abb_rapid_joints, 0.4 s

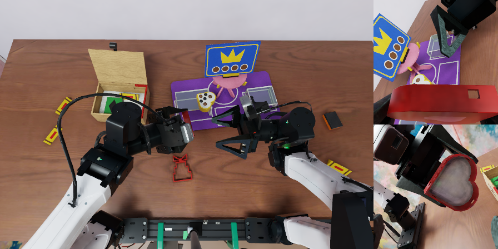R joints 7 86 29 62 -85 35, 252 -51 250, -2 100 0, 87 2 -50, 92. L joints -24 63 41 -7 34 46, 273 32 247, 44 -80 -40, -86 -25 -44, 68. Camera 67 36 793, 35 -1 -94, 0 -100 1
T_ROB_R: MoveAbsJ [7.4,85.8,28.9,61.9,-84.5,34.9], vmax, fine, tool0;
T_ROB_R: g_MoveTo 91.9;
T_ROB_L: MoveAbsJ [-23.9,62.8,41.4,-7.4,34.5,46.0], vmax, fine, tool0;
T_ROB_L: g_MoveTo 68.5;

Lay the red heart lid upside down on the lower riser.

T_ROB_R: g_MoveTo 92.8;
T_ROB_L: MoveAbsJ [-28.9,59.7,36.7,1.1,31.1,62.0], vmax, fine, tool0;
T_ROB_L: g_MoveTo 27.3;
